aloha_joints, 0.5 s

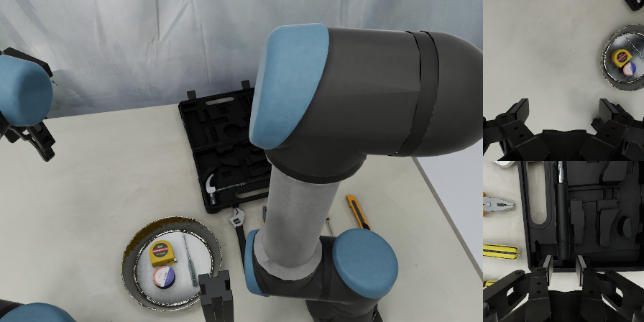R joints -199 -90 141 -142 -90 -110, 369 -261 85, 0 0 -100, 100 2 0, 30. L joints -205 -116 116 -88 -90 18, 328 272 336, -3 1 -100, -68 -73 1, 85. Camera -200 -3 883, 59 -15 -80, -23 -97 1
[-3.571, -2.025, 2.024, -1.543, -1.573, 0.311, 1.00, -3.466, -1.571, 2.470, -2.474, -1.573, -1.920, 0.35]

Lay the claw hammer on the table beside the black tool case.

[-3.571, -2.025, 2.024, -1.543, -1.573, 0.311, 1.00, -3.469, -1.447, 2.509, -2.629, -1.574, -1.931, 0.36]
